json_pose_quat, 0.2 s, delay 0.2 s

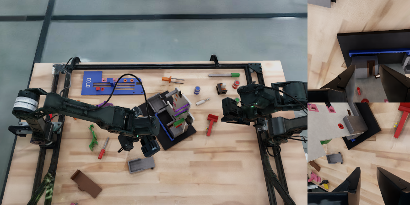R 9 -236 219, 2 58 -82, -3 -82 -58, 19. L -2 29 116, 17 -44 -88, 90 43 -4, 28. Camera -310 11 1041, 43 1 -90, 0 -100 -1
{"right": {"position": [0.009, -0.236, 0.219], "rotation": [0.303, -0.953, 0.019, -0.005], "gripper": 0.019}, "left": {"position": [-0.002, 0.029, 0.116], "rotation": [0.192, 0.514, 0.823, -0.146], "gripper": 0.028}}

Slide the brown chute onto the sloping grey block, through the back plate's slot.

{"right": {"position": [0.010, -0.236, 0.219], "rotation": [0.304, -0.953, 0.019, -0.005], "gripper": 0.020}, "left": {"position": [-0.007, 0.051, 0.102], "rotation": [0.151, 0.520, 0.831, -0.128]}}
